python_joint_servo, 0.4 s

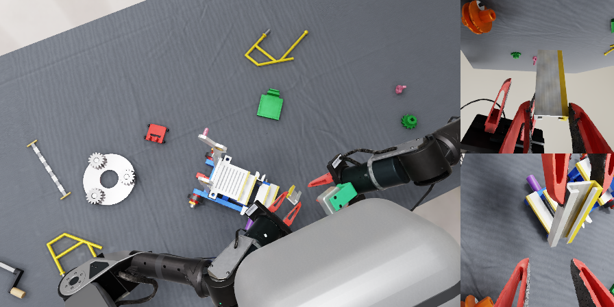R joints 19 114 -18 -39 -59 -3, 221 -150 169, 17 58 -80, 95 13 29, 33. L joints -1 157 -28 81 77 133, 226 -75 186, 33 -79 -51, 93 36 5, 25. Camera 217 68 923, 21 -10 -97, -44 -90 0
right.servo_j([0.331, 1.994, -0.312, -0.688, -1.032, -0.045])
right.gripper.move(0.033)
left.servo_j([-0.023, 2.748, -0.483, 1.417, 1.343, 2.316])
left.gripper.move(0.025)

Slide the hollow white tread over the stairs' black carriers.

right.servo_j([0.395, 1.917, -0.281, -0.624, -0.995, -0.079])
left.servo_j([-0.014, 2.645, -0.441, 1.425, 1.304, 2.195])
left.gripper.move(0.000)
